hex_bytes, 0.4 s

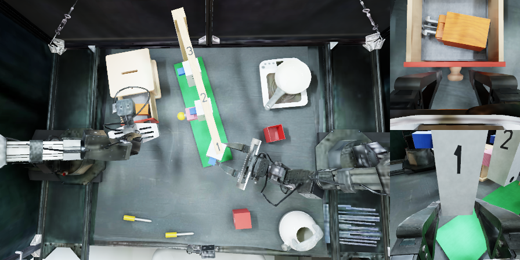R 35 715 11, -93 13 35, 36 1 93, 44. L -230 789 102, -7 91 42, 98 0 17, 40. Camera 851, -5 99 11, 100 5 0

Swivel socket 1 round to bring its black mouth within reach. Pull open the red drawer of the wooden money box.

80483280EBB77F87AA7BF8377FE60E73B7CFA4A416
